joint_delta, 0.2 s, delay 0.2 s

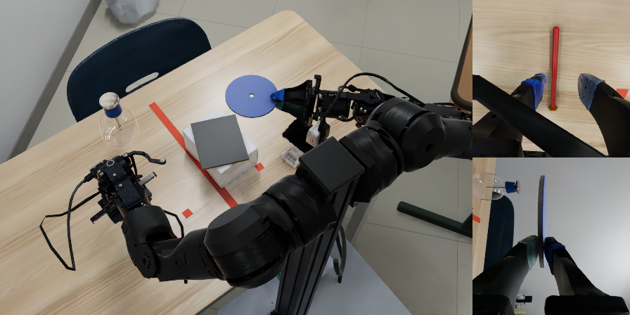R joints -20 56 -8 100 -41 -22 32, 286 -137 271, 68 73 0, 0 0 100, 4. L joints -37 -21 25 52 -34 10 75, 347 216 66, 10 -1 -100, 10 -99 2, 32. Camera -210 326 1150, 42 -31 -86, -59 -81 0

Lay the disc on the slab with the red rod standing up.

R500500502500499501501496 L489495534483480509488501
